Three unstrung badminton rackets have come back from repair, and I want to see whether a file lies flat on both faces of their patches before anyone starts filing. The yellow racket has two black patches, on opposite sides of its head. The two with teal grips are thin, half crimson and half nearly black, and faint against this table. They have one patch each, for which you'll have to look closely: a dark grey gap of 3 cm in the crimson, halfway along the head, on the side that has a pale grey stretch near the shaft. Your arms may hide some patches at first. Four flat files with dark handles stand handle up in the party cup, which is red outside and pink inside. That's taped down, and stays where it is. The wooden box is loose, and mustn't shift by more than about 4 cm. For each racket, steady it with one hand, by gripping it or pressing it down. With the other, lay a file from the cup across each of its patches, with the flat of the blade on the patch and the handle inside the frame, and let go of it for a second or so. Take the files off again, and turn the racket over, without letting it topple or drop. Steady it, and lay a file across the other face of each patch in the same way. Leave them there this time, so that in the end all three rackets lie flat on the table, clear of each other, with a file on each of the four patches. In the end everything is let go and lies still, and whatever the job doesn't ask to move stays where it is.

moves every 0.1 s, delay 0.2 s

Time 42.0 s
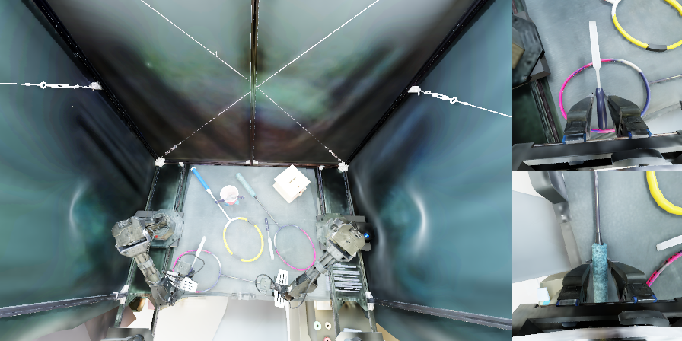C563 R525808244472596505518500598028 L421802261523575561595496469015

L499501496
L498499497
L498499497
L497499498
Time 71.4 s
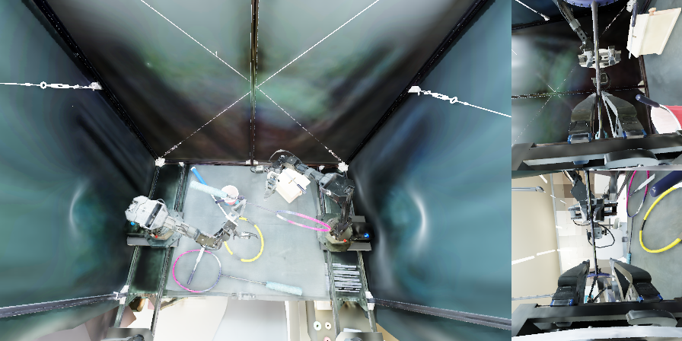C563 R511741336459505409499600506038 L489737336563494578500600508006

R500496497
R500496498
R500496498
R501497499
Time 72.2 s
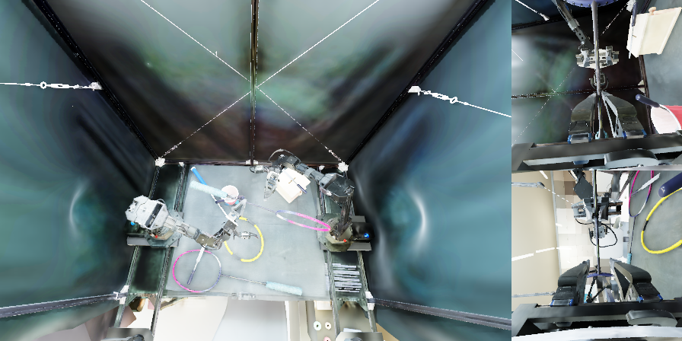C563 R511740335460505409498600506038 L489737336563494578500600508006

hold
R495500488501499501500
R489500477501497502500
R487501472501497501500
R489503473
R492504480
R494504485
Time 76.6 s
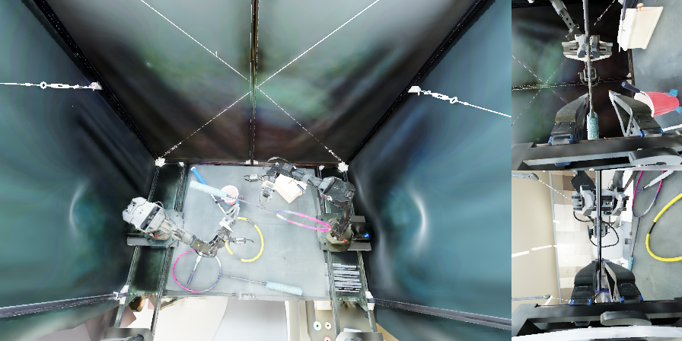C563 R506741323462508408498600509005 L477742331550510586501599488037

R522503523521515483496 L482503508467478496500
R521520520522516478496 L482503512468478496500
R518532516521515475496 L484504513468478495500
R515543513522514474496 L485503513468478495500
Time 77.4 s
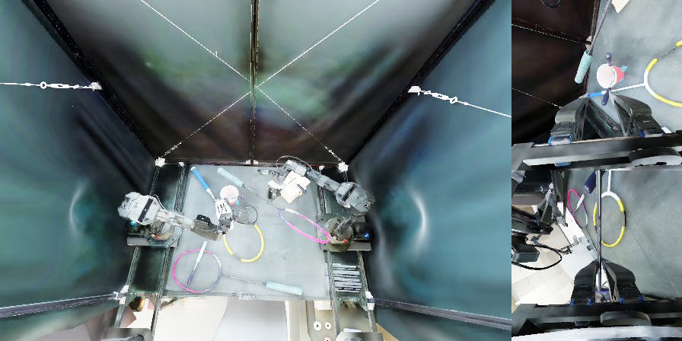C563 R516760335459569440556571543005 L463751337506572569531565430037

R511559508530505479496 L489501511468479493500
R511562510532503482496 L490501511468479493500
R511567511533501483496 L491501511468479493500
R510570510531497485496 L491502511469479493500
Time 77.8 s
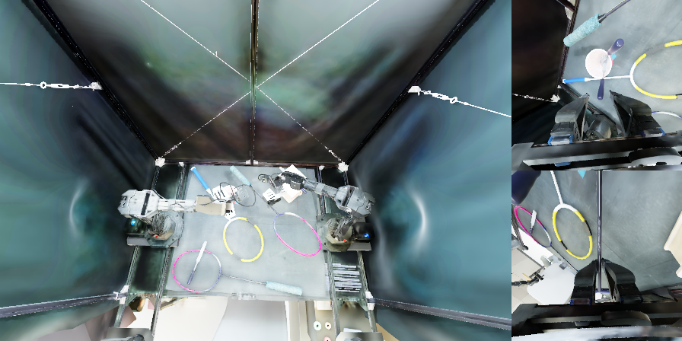C563 R519780338478593471576535554005 L458754341494593537554535423037

R509569508528494488496 L492503510469479493500
R506554505518494492496 L495507507475484494500
R504539503510495496496 L498511504480488496500
R503526503504497499496 L502507500488494497500
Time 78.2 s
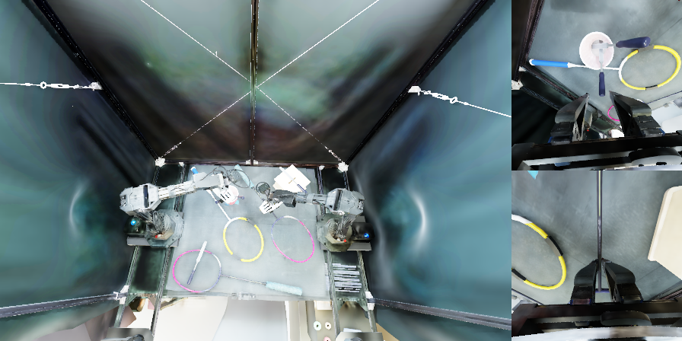C563 R522802340493600501579505562005 L453757345493600501575506434037

R503522502 L503504498494499497500
R503515501 L503502498498501498500
R504508501 L502501498
R504505500 L502500499
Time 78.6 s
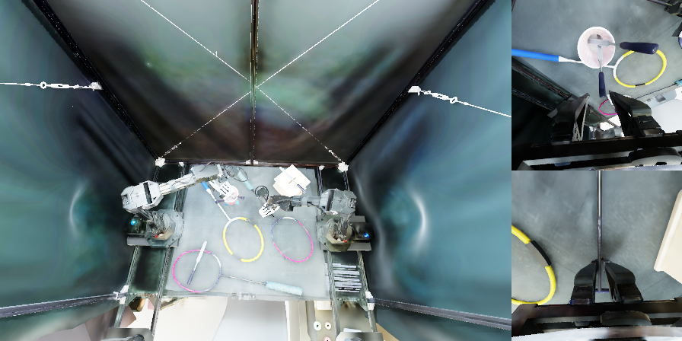C563 R522809341493600504578503563005 L453758345495600491579498439037

R505504500 L502500499
R505504501 L502500499
R504505500
R503503500501499499514
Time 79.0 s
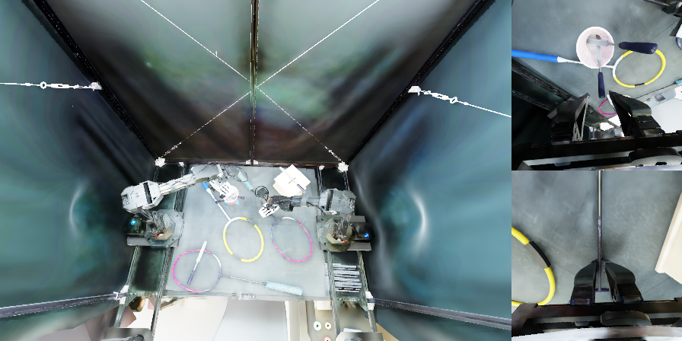C563 R522809341493600504577503563005 L453758345496600491578497438037

R502502499501500499513
R501501500500500499510
hold
hold
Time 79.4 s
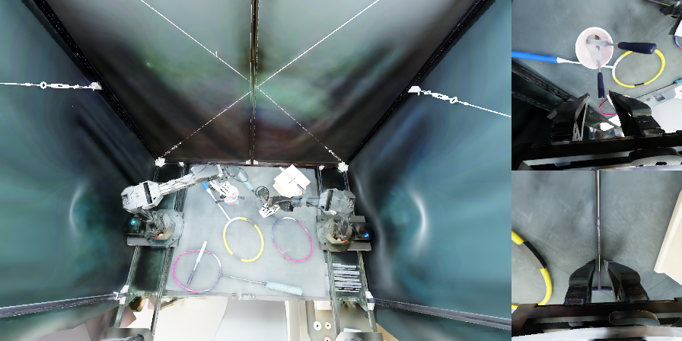C563 R523810341494600505577501563017 L453759345496600491578497438037

hold
hold
hold
hold
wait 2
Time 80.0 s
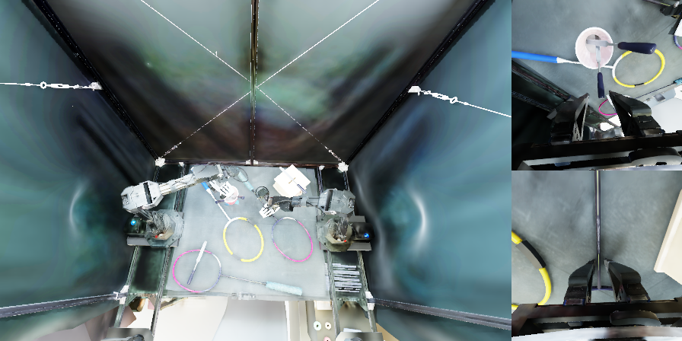C563 R523810341495600504577501563017 L453759345496600491578497438037

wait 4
R499499500501500501483 L502511497499501501500
R500499500501500500483 L504522495498501502500
R500499500500500500494 L503535493
R501499500500500500495 L501544492498501502500
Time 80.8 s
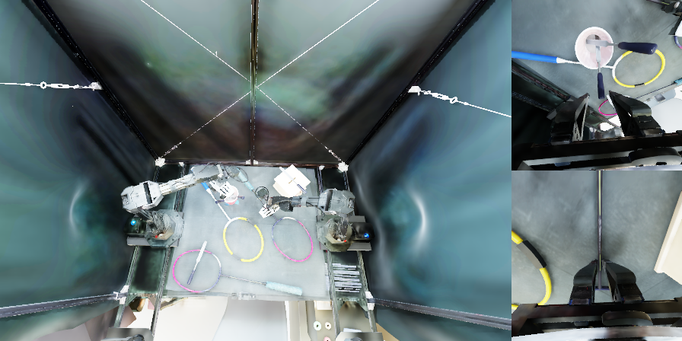C563 R523810341495600505577501564007 L453761344496599490578497438037

R501499500500500500495 L500538492
L500529493
L500522494
L500520494
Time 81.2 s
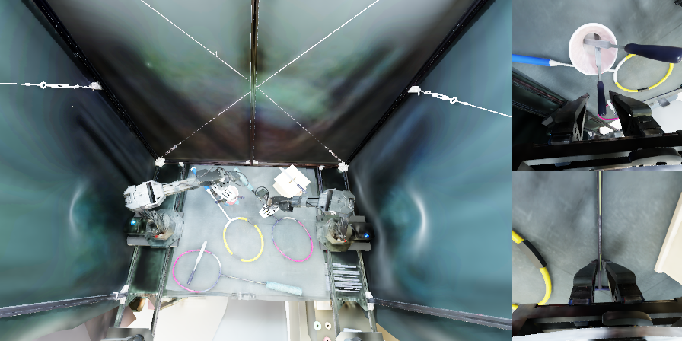C563 R523810341495600505577501564007 L453772343496599489579496438037

L500514495
L501509496
L501505496
L501505496
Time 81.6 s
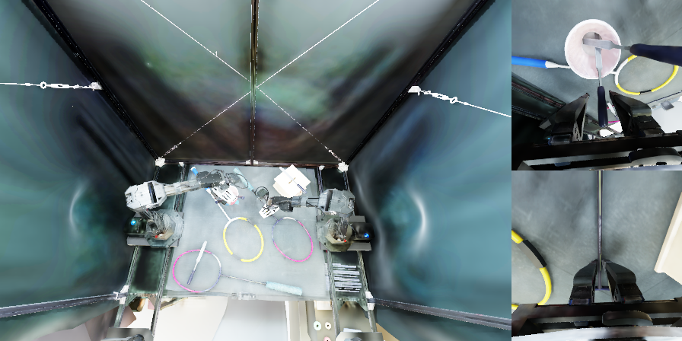C563 R523810341495600505577501564007 L453776343496599489579496438037

L501505496499502501463
L501505496499502501463
L500504497500501501477
L500503497500501501485
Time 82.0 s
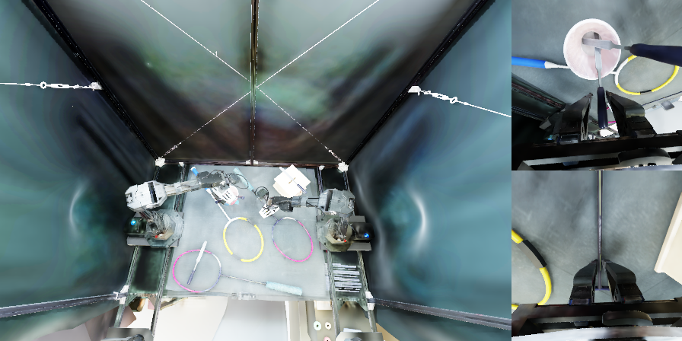C563 R523810340495600505577501564007 L453776343496599489578496438015

L500502497500501501485
L500503498500500501485
L500502497
L500502498
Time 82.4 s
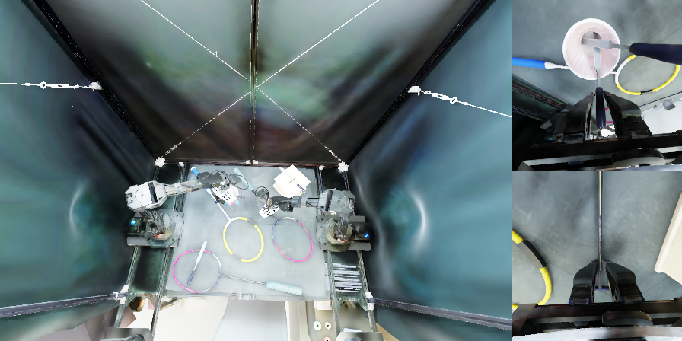C563 R523810340495600505577501564007 L453776342495599489578497437015

L500502498
L500502498
L495491492
L491479487
L487467483
L485461480
L485450476
L485442476
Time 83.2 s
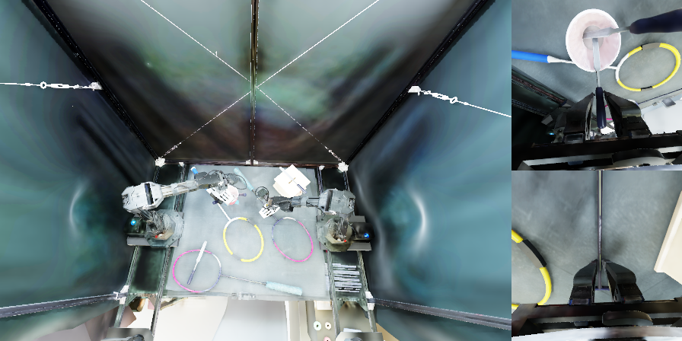C563 R523810340495600505577501564007 L449769339494599489578498438015

L486430478
L487424481
L503424484501499497490
L519427484500499497490
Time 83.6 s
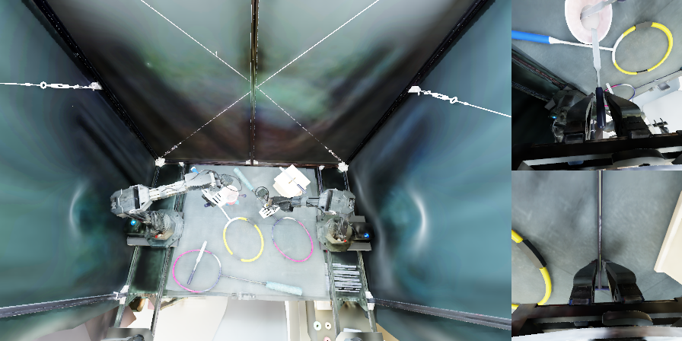C563 R523810340495600505577501564007 L444749330492599488577499437015

L538446474
L551464464
L557481455
L557490451
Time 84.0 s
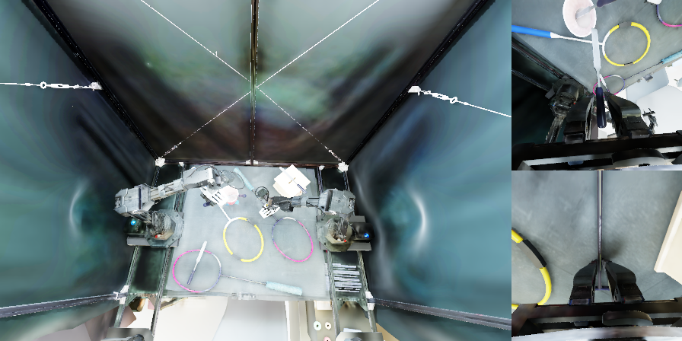C563 R523810340495600505577501564007 L454730322493599488578498437015

L557499452503501495490
L558505454506502492490
L560513461510504487490
L561519467512504483490
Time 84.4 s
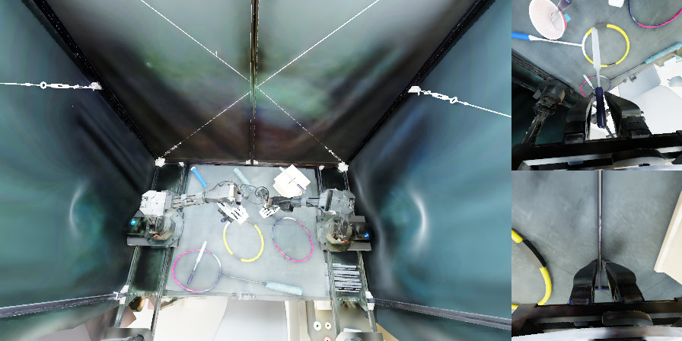C563 R523810340495600505577501564007 L474731304495599491577498436015

L561528479513504481490
L561533490513504481490
L560538500514504481490
L557542506514504481490
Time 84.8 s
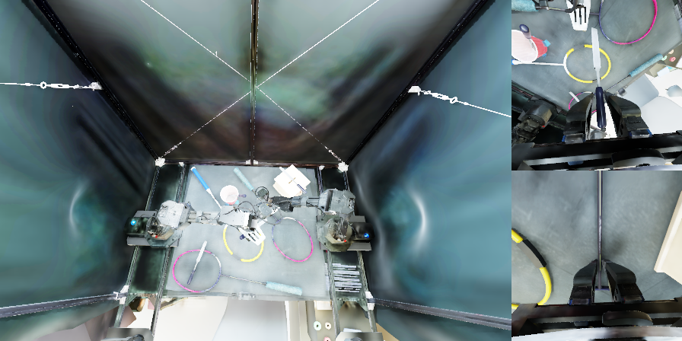C563 R523810340495600505577501564007 L496744294513599505571494430015

L555546510514505481490
L554547510514505482490
L554548513515505482490
L553547512514505482490
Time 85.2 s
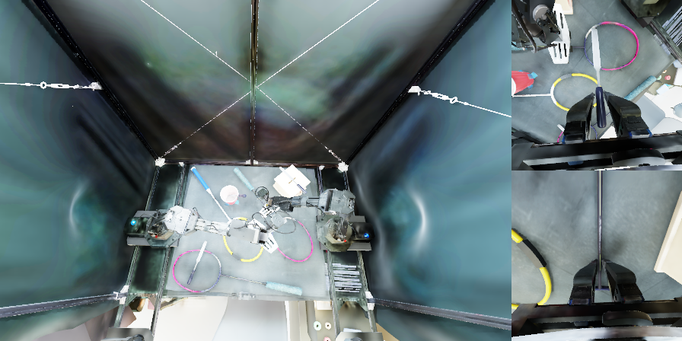C563 R523810340495600505577501564007 L516763296533592519566492425015

L553546512514506481490
L553546512514506481490
L551545512514506481490
L551544511515506481490
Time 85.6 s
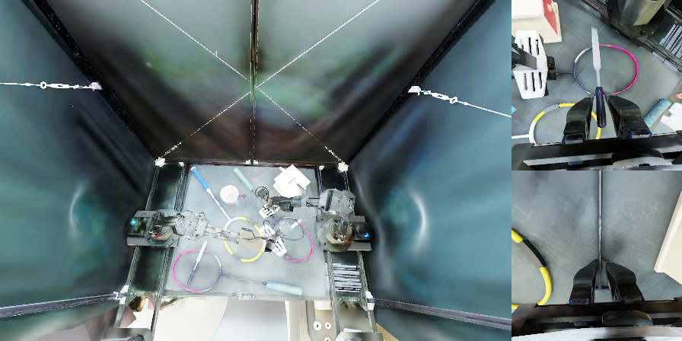C563 R523810340495600505577501564007 L534784300552579531560493420015

L538539508512505486490
L527529505508504488490
L518506502504503491490
L512491500502502494490
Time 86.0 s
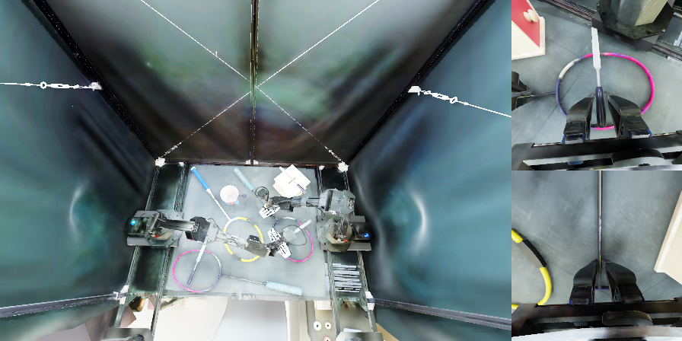C563 R523810340495600505577501564007 L547807303564566539554496416015

L508483500501500495490
L508481501500500495490
L508479501500500495490
L508480501500500496490
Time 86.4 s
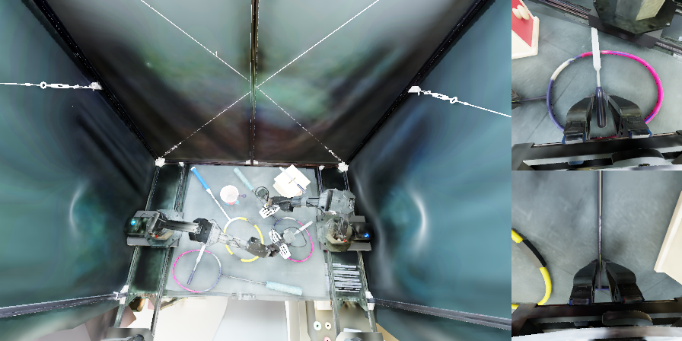C563 R523810340495600505577501564007 L547809303566565539554497416015

L506482502500499497490
L505484501500499497490
L503488500
L502491500
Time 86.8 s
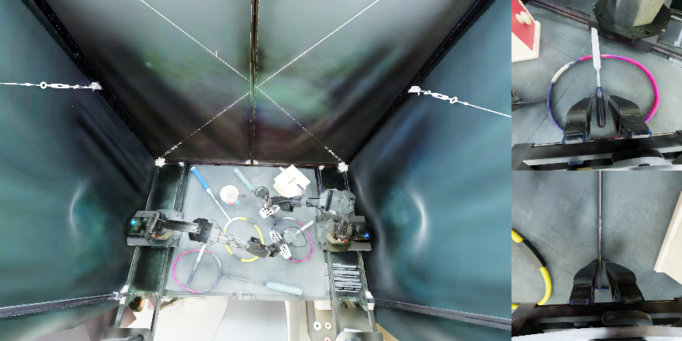C563 R523810340495600505577501564007 L549807303567563539554496416015

L502491501
L502492500
L501496500
L501497501
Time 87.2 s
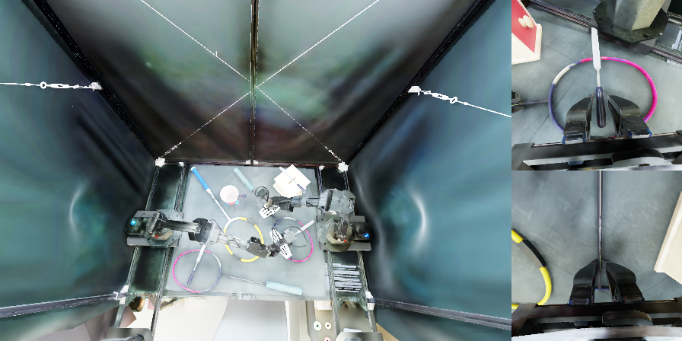C563 R523810340495600505577501564007 L549805303567563539554495416015

hold
hold
hold
hold
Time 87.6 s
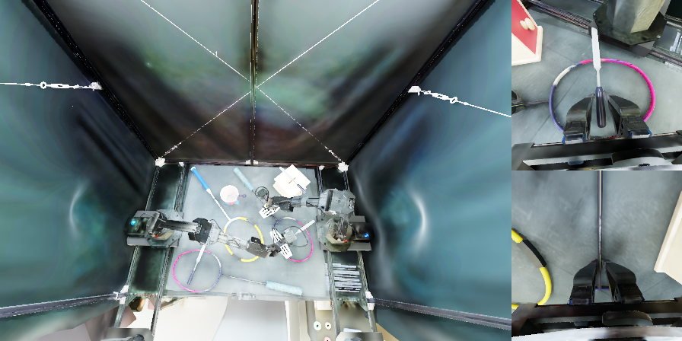C563 R523810340495600505577501564007 L549804303568562539554495416015

L500507500499500501490
L500513501498500502490
L500515502
L499520503
L498524504
L497528504501500503490
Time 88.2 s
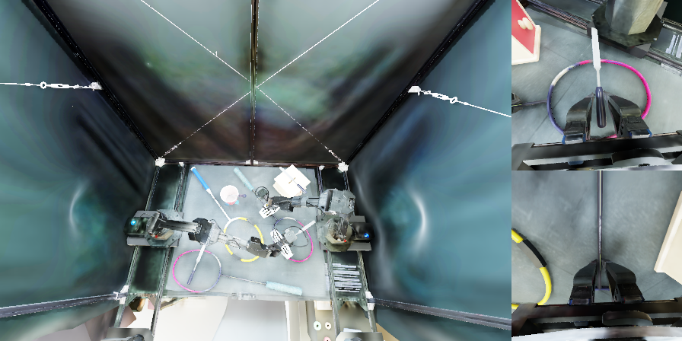C563 R523810340495600505577501564007 L550804302568562538553493416015

L497525505501499503490
L497522505501499503490
L497518504
L497517505
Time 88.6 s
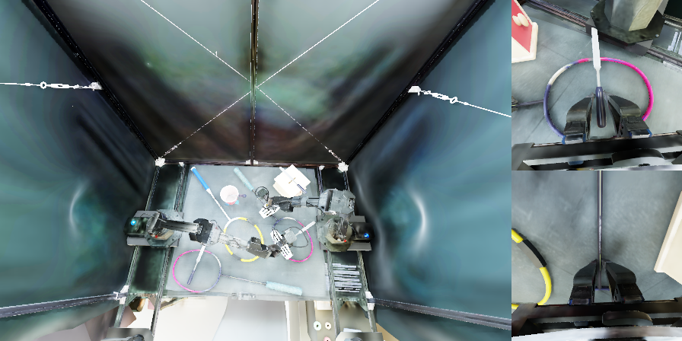C563 R523810340495600505577501564007 L550806302568563538553493416015

L496518505501499503490
L496518504501500503490
L497514504500500502523
L498508503500500501523
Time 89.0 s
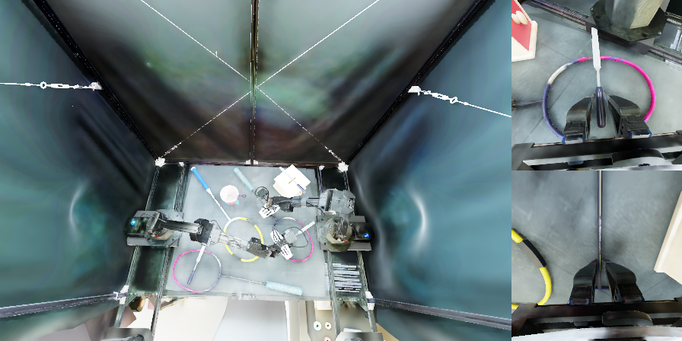C563 R523810340495600505577501564007 L550808302567563538553494416015

L498507503500499501518
L497507503
L498505503
L499502501
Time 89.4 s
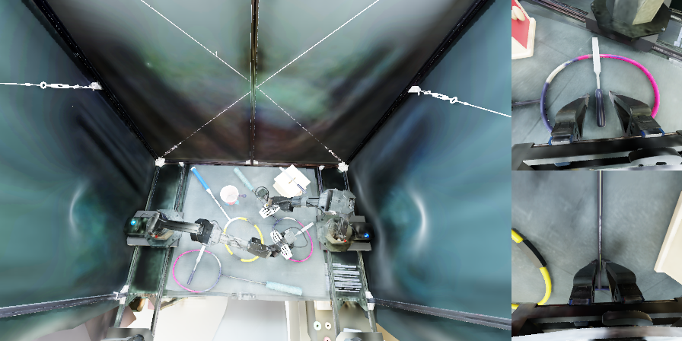C563 R523810340495600505577501564007 L550810303567563538554494416037

L499502500
L499502500
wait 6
L497484499500501501495
L494469498500501501495
L475455490499511501500
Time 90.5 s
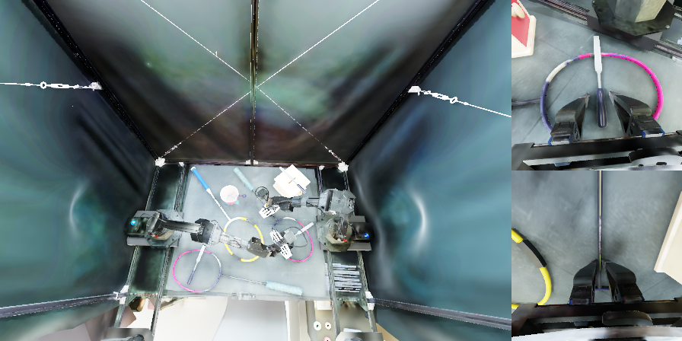C563 R523810340495600505577501564007 L549811303566565539554495416036

L457447483498520500500
R499499500500500500527 L445449476497527500500
R500500500500501500527 L438458475498529501500
R500500500500500500519 L434466473498529502500
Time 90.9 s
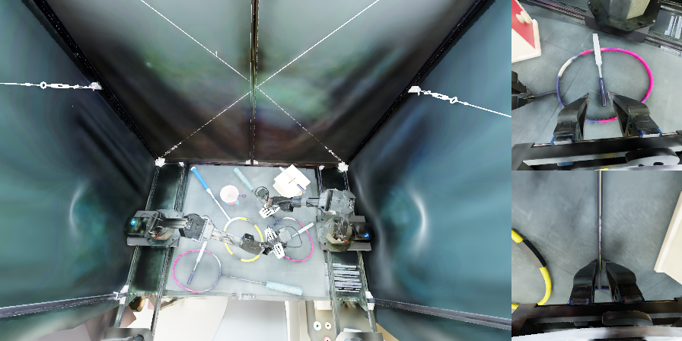C563 R523810340495600505577501564013 L536799300569568525538496408033

L432470472498528503500
R499484500 L432472471498528503500
R497467499 L431474470498528503500
R485447493500497501507 L431475469497527504500
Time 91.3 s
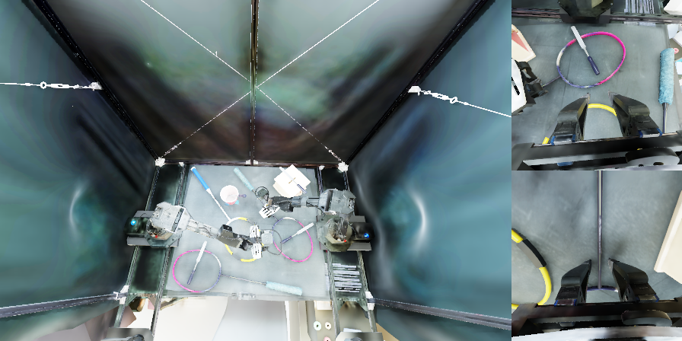C563 R523807340495600504577501564032 L509789293569572497498498400033

R474436487500494501507 L431477470496526504500
R466431479500492500500 L429479472496525504500
R462430475499492500500 L427482473496525505500
R459432478499492500500 L427483477498525506500
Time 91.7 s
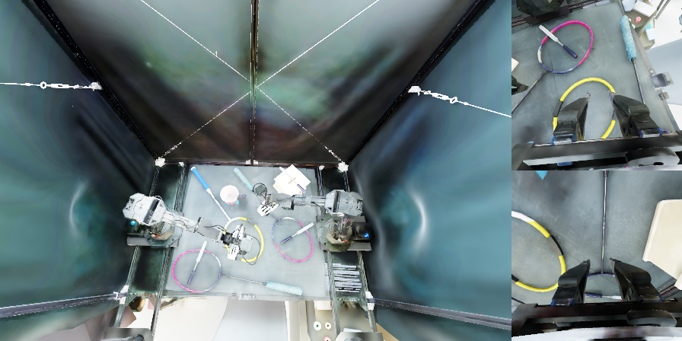C563 R517789338496600504575501567038 L488782287562575478467499406033

R456433481499491500500 L425487479499525506500
R452443494499492499500 L428496497500527506500
R447449506499492499500 L431506514501528505500
R448468530499492498500 L441515534500520505500
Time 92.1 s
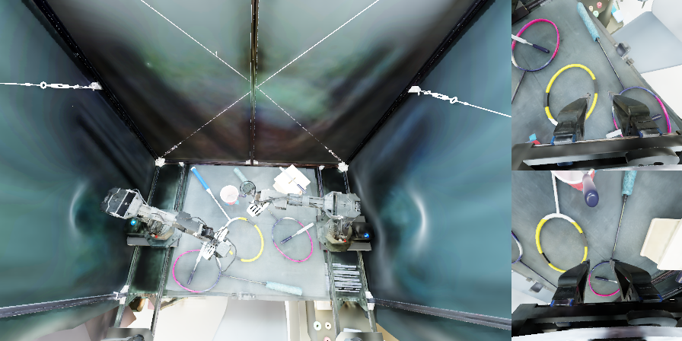C563 R499763332495600502567502575038 L460776283545579458433499426033

R450484547499493498500 L449519544499513505500
R462503550499496499500 L457524551498505504500
R473513544500498500500 L462528554498501503500
R485511524 L466530557497498503500
